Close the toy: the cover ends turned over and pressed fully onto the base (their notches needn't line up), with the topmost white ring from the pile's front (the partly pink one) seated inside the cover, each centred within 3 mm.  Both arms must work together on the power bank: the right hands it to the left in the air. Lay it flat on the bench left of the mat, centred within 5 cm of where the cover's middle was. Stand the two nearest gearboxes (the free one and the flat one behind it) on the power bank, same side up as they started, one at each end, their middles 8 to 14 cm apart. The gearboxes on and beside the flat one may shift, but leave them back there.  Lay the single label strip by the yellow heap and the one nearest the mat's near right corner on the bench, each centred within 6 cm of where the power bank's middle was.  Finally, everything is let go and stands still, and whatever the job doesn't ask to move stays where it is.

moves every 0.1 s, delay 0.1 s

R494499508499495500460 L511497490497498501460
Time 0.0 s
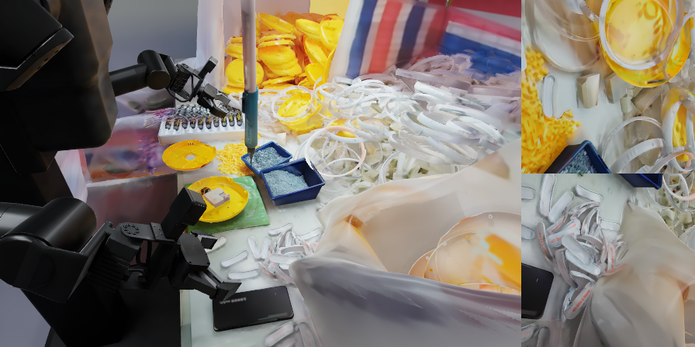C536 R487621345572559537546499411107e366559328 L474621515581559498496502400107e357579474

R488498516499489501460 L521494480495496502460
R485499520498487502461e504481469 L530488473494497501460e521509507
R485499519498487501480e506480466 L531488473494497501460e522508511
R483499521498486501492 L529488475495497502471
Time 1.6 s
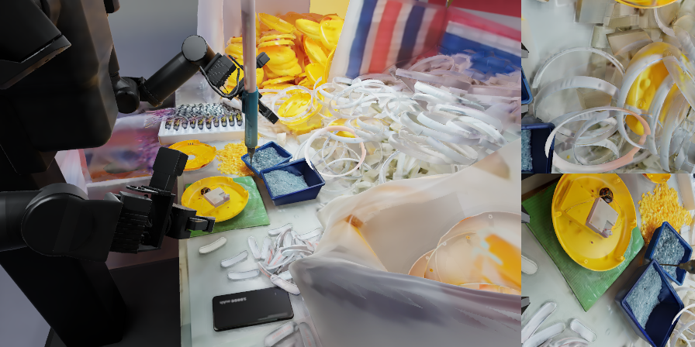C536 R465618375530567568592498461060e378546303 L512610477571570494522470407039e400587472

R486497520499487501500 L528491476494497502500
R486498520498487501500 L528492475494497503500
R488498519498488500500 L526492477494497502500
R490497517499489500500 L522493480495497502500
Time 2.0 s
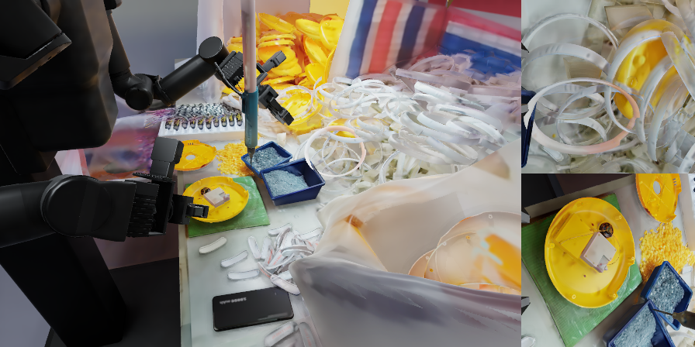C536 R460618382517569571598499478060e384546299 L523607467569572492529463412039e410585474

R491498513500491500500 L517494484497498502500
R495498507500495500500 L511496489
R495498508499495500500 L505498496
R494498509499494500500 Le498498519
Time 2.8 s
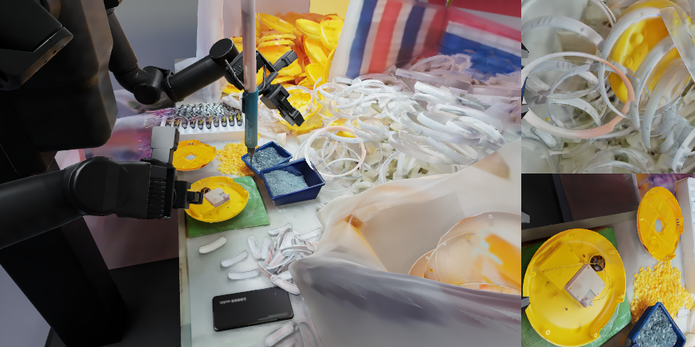C536 R454617390503570571600500495060e393548296 L529605462567573491531461414039e415583480

R496499505500496500500 Le497496525
R496499506500496500500 L498503503
R497499505500497500500 L499502500
R499499503 Le498497516
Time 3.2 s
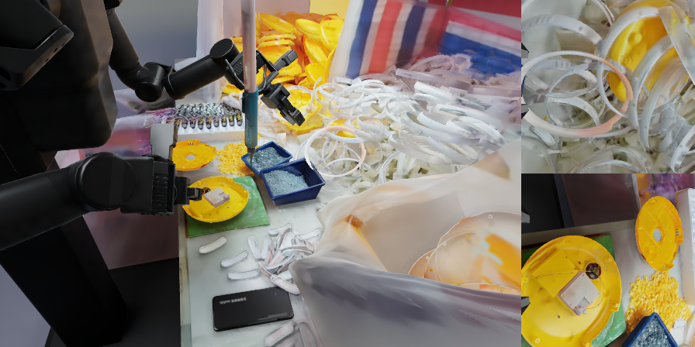C536 R453617392500570571600500500060e395549296 L529605462568573491531460414039e415582484

Le498497516
L499501502
hold
hold
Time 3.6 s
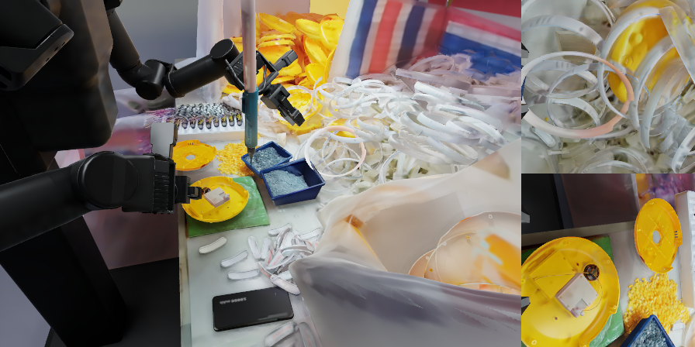C536 R452616393499570571600500501060e396549296 L529605462567573491531461414039e415581487

hold
hold
hold
hold
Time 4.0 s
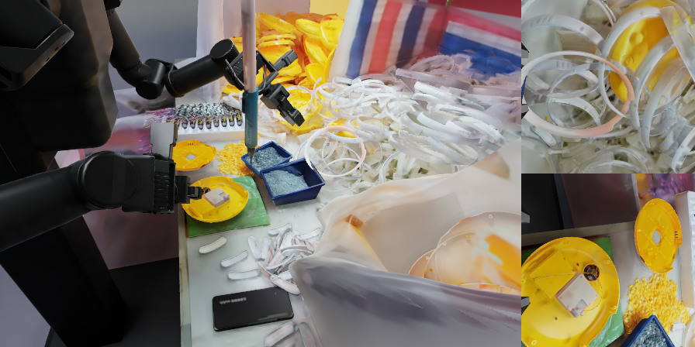C536 R452616393499570571600500501060e396549296 L529605462567573491531460414039e415581487

hold
L507509504504494503500
L513517509509488505500
L516519505510487506500
L517519504510487507500e524491494
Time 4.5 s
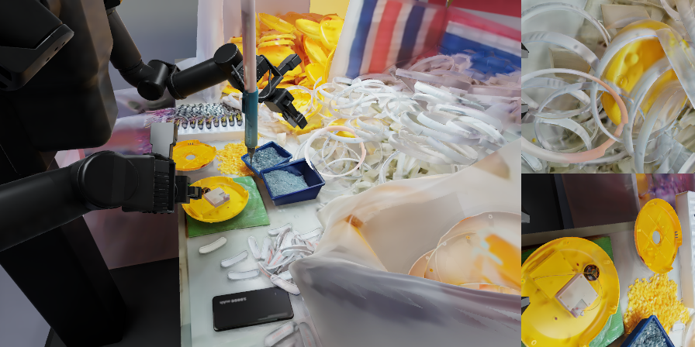C536 R452616393499570571600500501060e396549296 L532610466564577505543470415039e418580485

L517519504507491505500e523489503
L516517505505496502500
L513515508503497501500
L511513504502498501500
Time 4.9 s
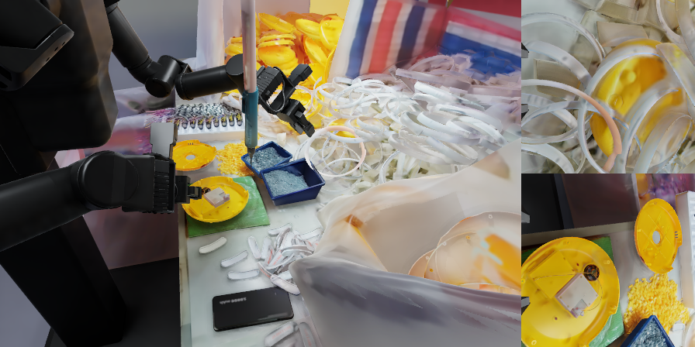C536 R452616393499570571600500501060e396549296 L538617468558579520555480419039e426577483

L509510501502498501500e512491508
L507507500e510491512
L506506504
L505505504
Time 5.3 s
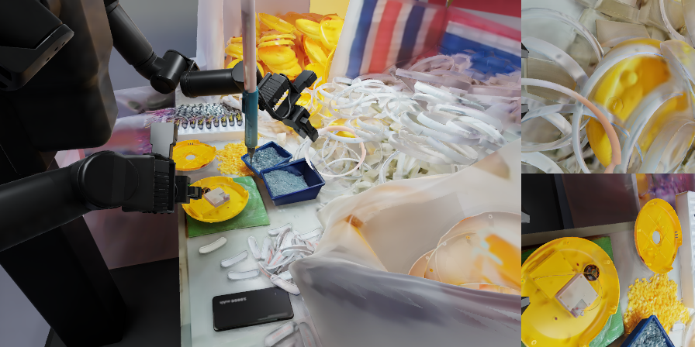C536 R452616393499570571600500501060e396549296 L541621469556579523557483420039e430575485

L504505502
L504505501e506494508
L504505501e507493509
L504504503
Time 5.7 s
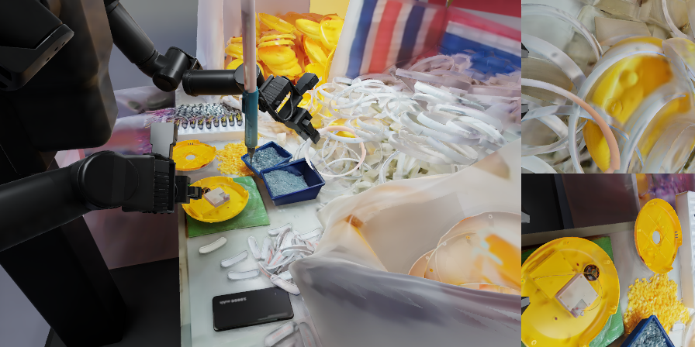C536 R452616393499570571600500501060e396549296 L542624469556580522557482420039e431573486

L503501502
hold
hold
hold
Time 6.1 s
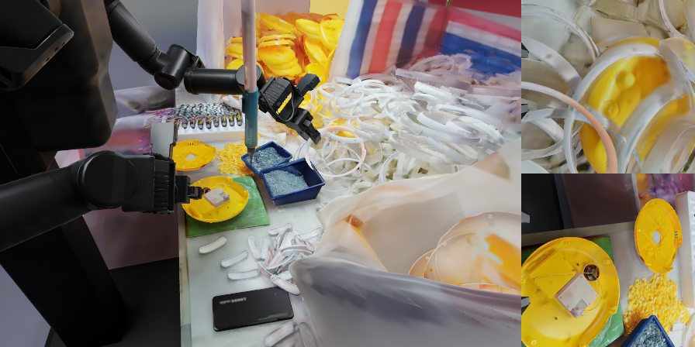C536 R452616393499570571600500501060e396549296 L543624470556579523557483419039e432572487

hold
L500500499500500500462
L500500499500500500461
L500500499500500500473
L500500500500500500493
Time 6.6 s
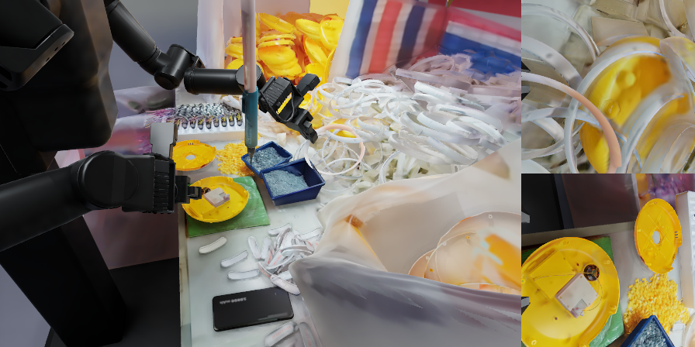C536 R452616393499570571600500501060e396549296 L544624470557579523557483419006e432572487

L498502501
L499501501
L499501500
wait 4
L496487493
L492473486
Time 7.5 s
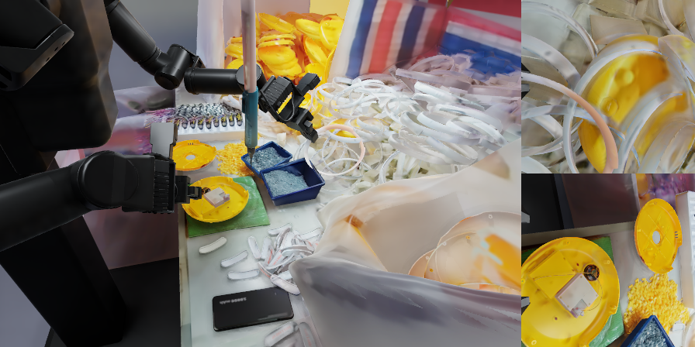C536 R452616393499570571600500501060e396549296 L543623470556579523557483420005e433572487

L496478488
L501490495
L502497499
L502497499
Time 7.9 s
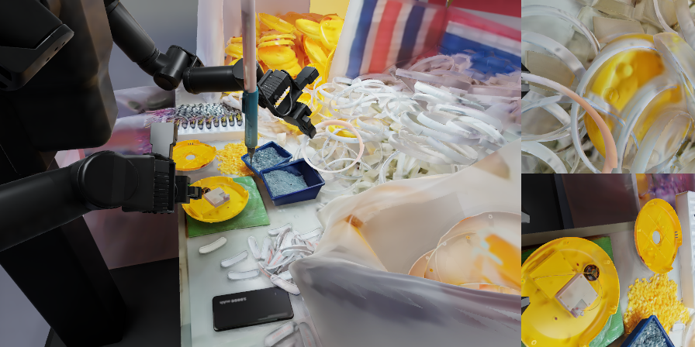C536 R452616393499570571600500501060e396549296 L541618467556579523557484419004e432573487

L502497500
L502497500
L502497499
L501498499
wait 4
L488496508498507504496
L476493515497514508496
L472491526498515509496
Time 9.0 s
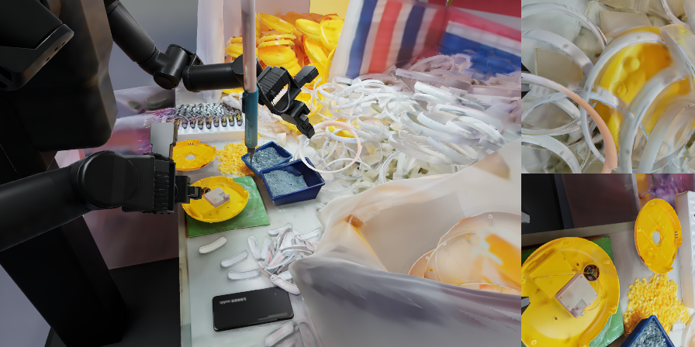C536 R452616393499570571600500501060e396549296 L538617466554582516551483416004e431572491

L471492525498516509496
L474493522498516508496
L478494522498516507496
L481498518498517507496
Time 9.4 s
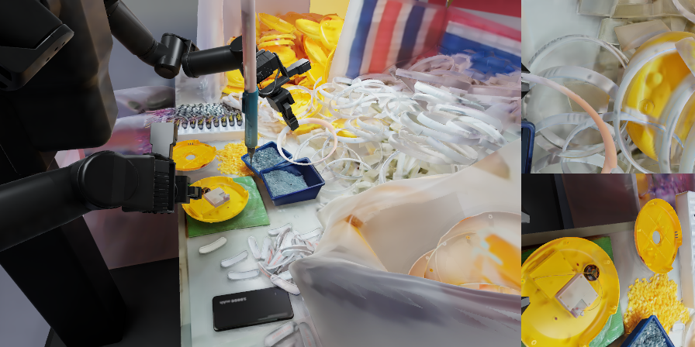C536 R452616393499570571600500501060e396549296 L526614473545589500531484406004e427568504

L483500518498517506496
L484501516498517506496
L484502515498518506496
L485502515498518506496
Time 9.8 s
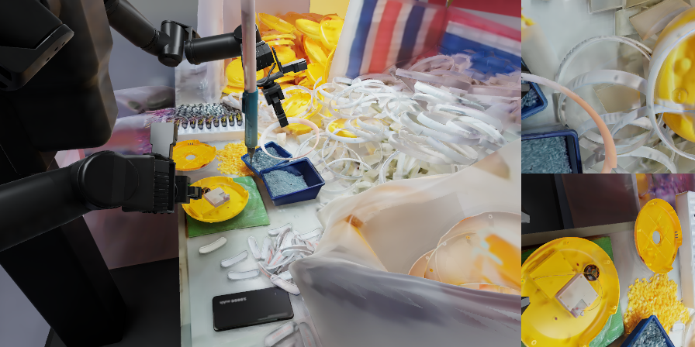C536 R452616393499570571600500501060e396549296 L519615478535592484507480402004e429560513

L485501516498517506496
L485501515498517506496e510471517
L484501514499517506496e509468518
L483501516501518505496
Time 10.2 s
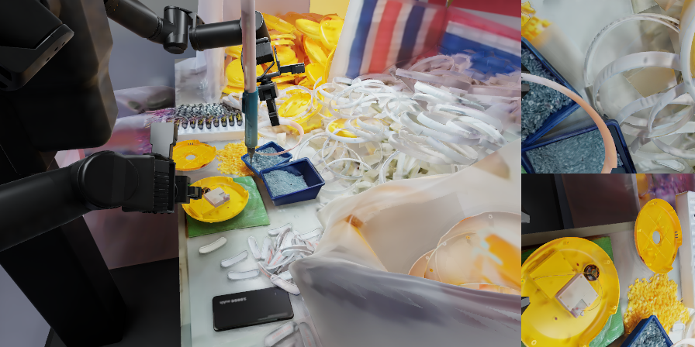C536 R452616393499570571600500501060e396549296 L512616481521593471484474405004e432552518

L484501513500519504496
L483501507499519503496
L482502505500519503496
L480503504501520502496e500474513
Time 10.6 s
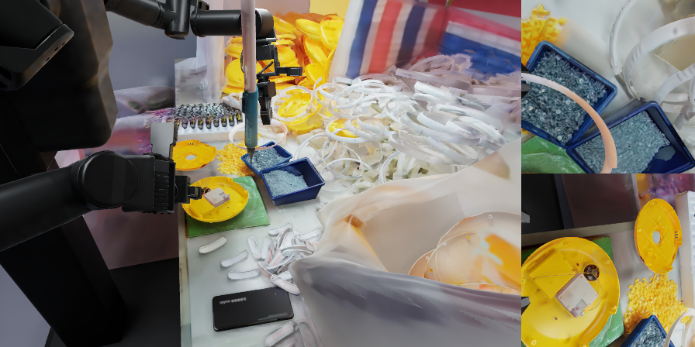C536 R452616393499570571600500501060e396549296 L504617484507593464460470413004e434542523

L480503504501520501496e499476512
L480503506501520501496
L481503504500520502496
L480504502500520502496
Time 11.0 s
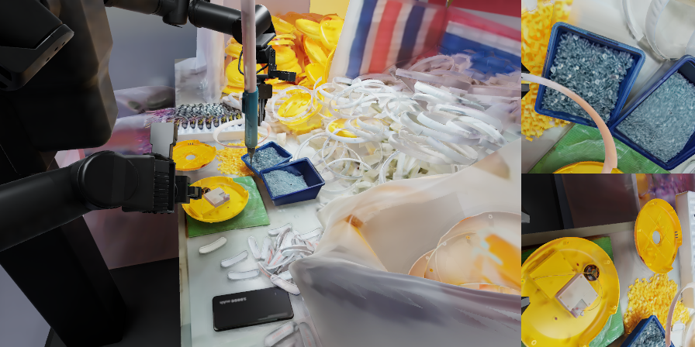C536 R452616393499570571600500501060e396549296 L497618484494593463438468429004e433534527

L480504503500519501496
L479504502500519501496
L479504502500519502496
L479505500500519502496
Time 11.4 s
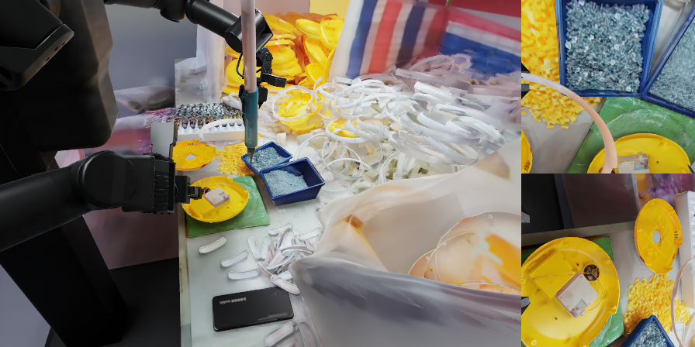C536 R452616393499570571600500501060e396549296 L488619484482592465421465449004e432531529

L479507500500519501496
L476509498500520501496
L475510497501520501496
L474511496501519500496
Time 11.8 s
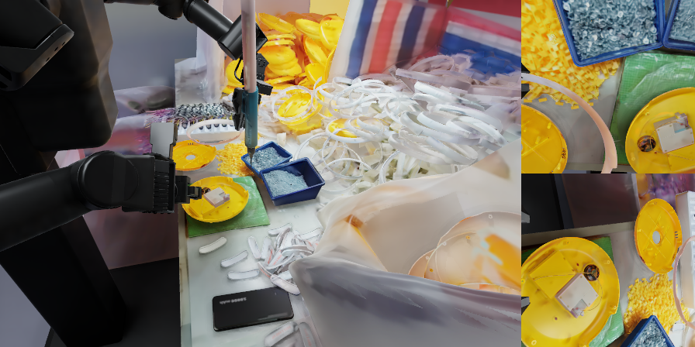C536 R452616393499570571600500501060e396549296 L480622483472591471411464473004e431529530

L474512495500519500496e494505502
L473512495500520501496e494506502
L472513494500519501496
L472514493500519501496
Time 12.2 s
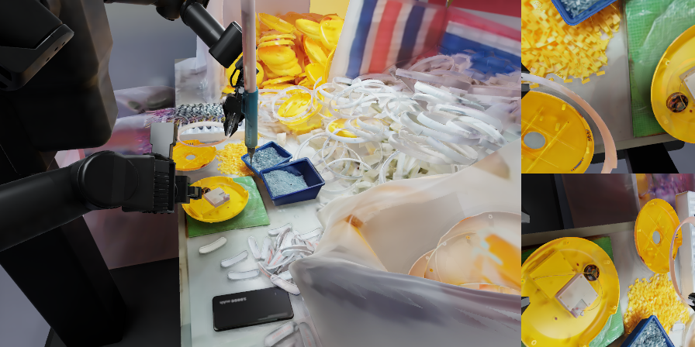C536 R452616393499570571600500501060e396549296 L470626480465592480406465500004e430530531

L474515494500520501496
L476516493501520500496
L478516491501520500496
L486510493500512501496
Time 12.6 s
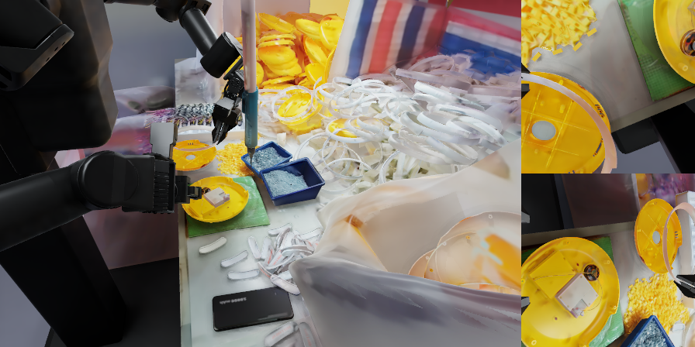C536 R452616393499570571600500501060e396549296 L461632478462592491410465525004e431532530

L489509494500510501496
L490511495500512500496
L489512494500512501496
L493508497500507501496
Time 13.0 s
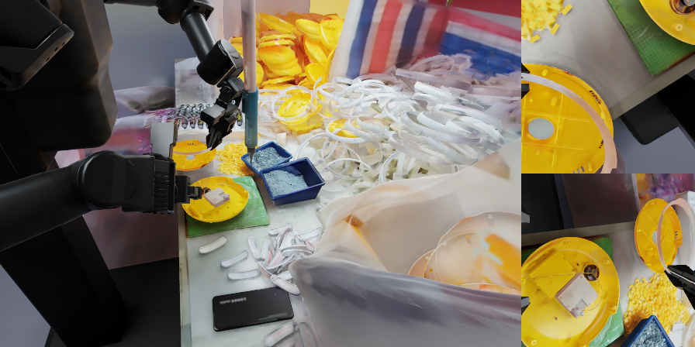C536 R452616393499570571600500501060e396549296 L456635475460592497416465540004e433533528

L495507498501506500496
L495507499501506500496
L493507497500506500496e500507497
L494506498500506500496e499507498
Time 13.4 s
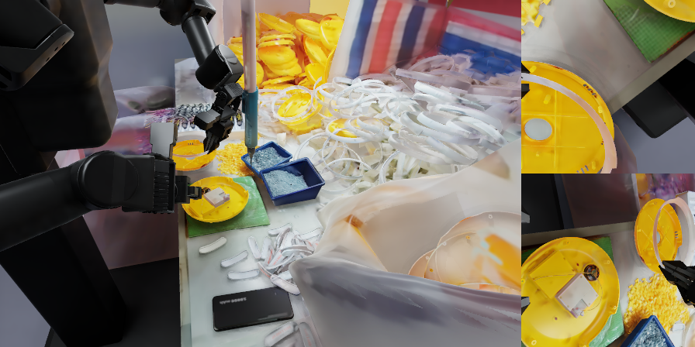C536 R452616393499570571600500501060e396549296 L454638474460592501420464548004e435534526

L494506497500505501496
L495506497500505500496
L496506498500505500496
L497504499
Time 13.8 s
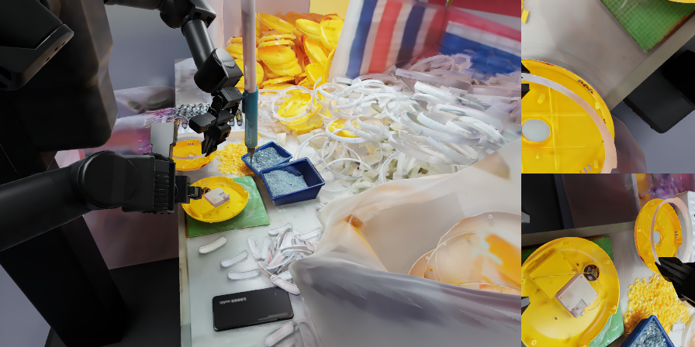C536 R452616393499570571600500501060e396549296 L452639473460592504423464554004e435536526

L499502500
L500502501
L500502501
L499501501
L499501501
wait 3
L500503501501500497496
L500506501501500494496
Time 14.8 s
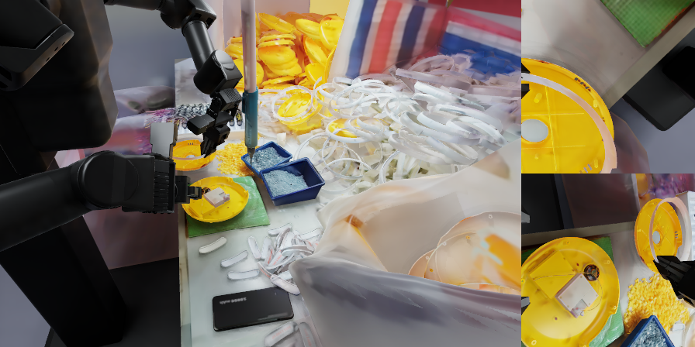C536 R452616393499570571600500501060e396549296 L452640473461592505424465555004e435536525

L498506500500500494496
L498505501500500497497
L498505501
L499506500
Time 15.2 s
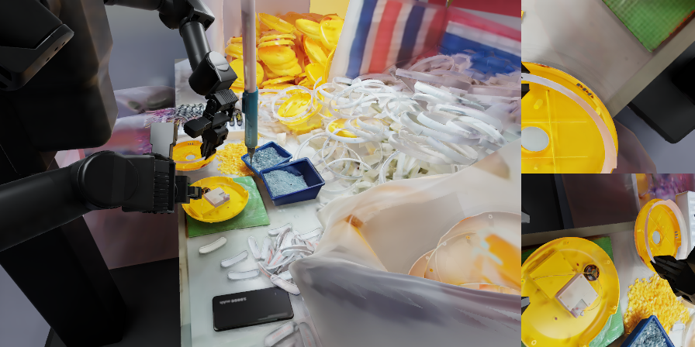C536 R452616393499570571600500501060e396549296 L452643473467594505422469555004e434537526

L500506500
L500505500
L500505500
L500506500
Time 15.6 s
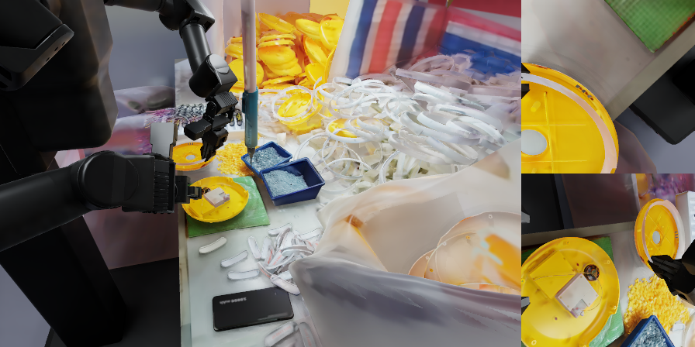C536 R452616393499570571600500501060e396549296 L452645473467594505422469555004e434538525

L500506500
L500506500
L500506500
L500506500
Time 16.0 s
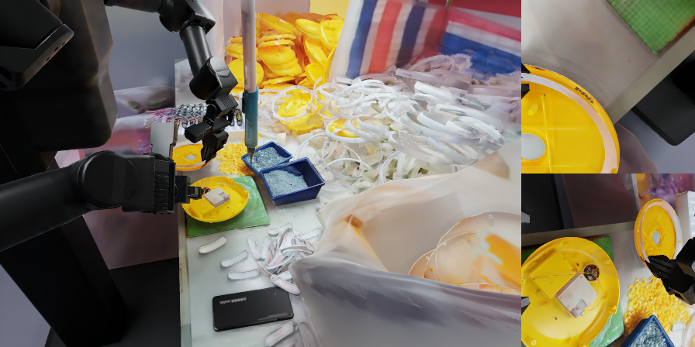C536 R452616393499570571600500501060e396549296 L452647473467594506422469555004e434539525

L500500500
L500500500
L500499500
hold
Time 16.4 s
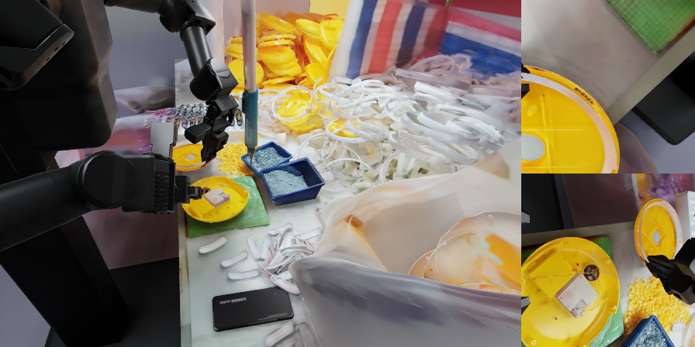C536 R452616393499570571600500501060e396549296 L452647473466594506422469555004e435539524

L500498500
hold
hold
hold
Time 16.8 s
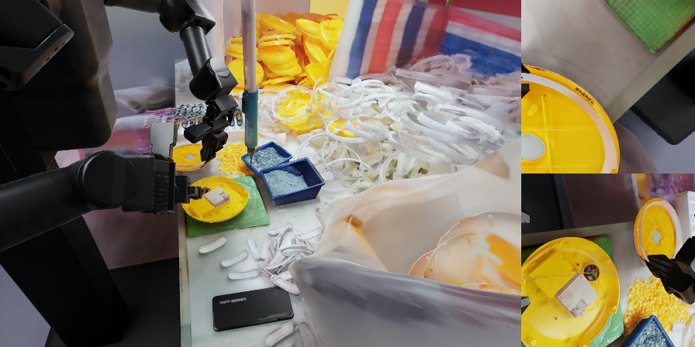C536 R452616393499570571600500501060e396549296 L451647473467594505422469555004e434539525

hold
L496499500
L491499498
L488500497
L487500497
L491499498500500501514
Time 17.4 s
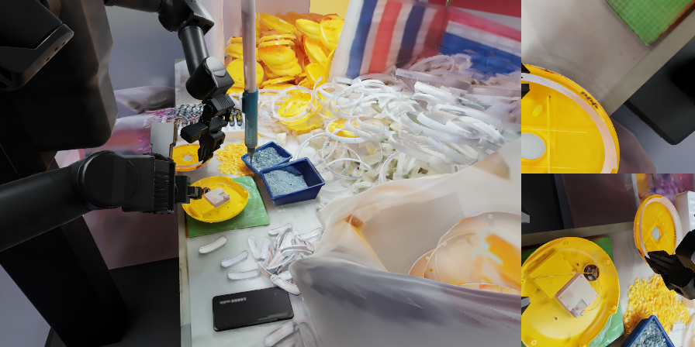C536 R452616393499570571600500501060e396549296 L449646473467594506422470555004e433539525

L496497499500500501510
L496484500500498496534
L493471501500495491527
L483474503499493487519
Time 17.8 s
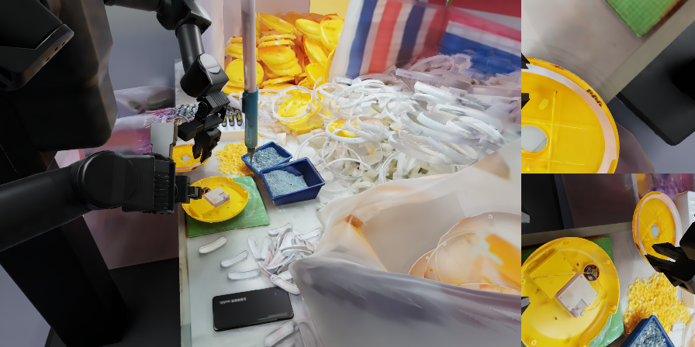C536 R452616393499570571600500501060e396549296 L446643472470595505420472553028e430538528

L475484505499492484505
L466489505499491484500
L463490504498491485500e453503516
L463491504498491485500e453504512
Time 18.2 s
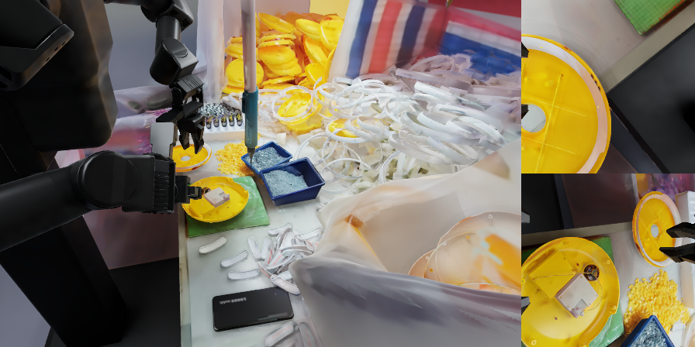C536 R452616393499570571600500501060e396549296 L440636475496600502410495543039e416534536

L462492505499490486500
L460492504499490486500
L461493503499490486500
L461497502499491487500
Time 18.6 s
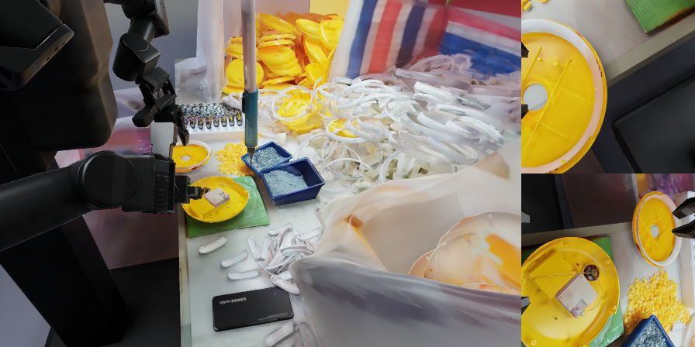C536 R452616393499570571600500501060e396549296 L430631477522597502407520531039e400537539

L464500500499491487500e465518494
L467504498499491487500e464523490
L468508498499490487500
L471509494499491487500
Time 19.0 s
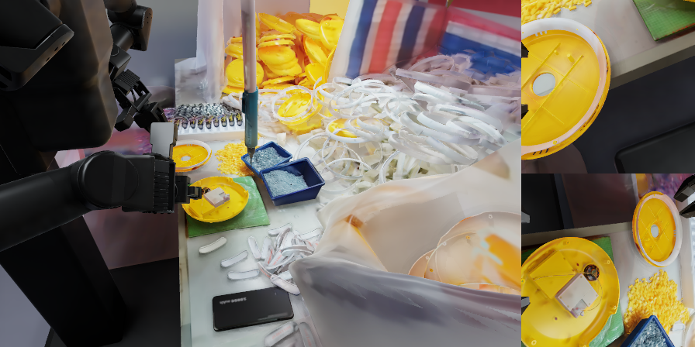C536 R452616393499570571600500501060e396549296 L421630478545589505412544518039e387543537

L474510492499491487500
L474511493499491486500
L474511495499490486500
L475510495499490486500
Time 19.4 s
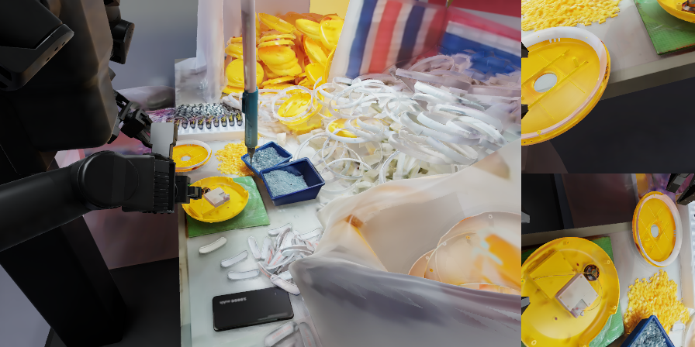C536 R452616393499570571600500501060e396549296 L415632476565575511424564507039e371550530

L477510495499490485500
L477511496499490486500
L478512497500489486500
L484515498500490486500e464505465
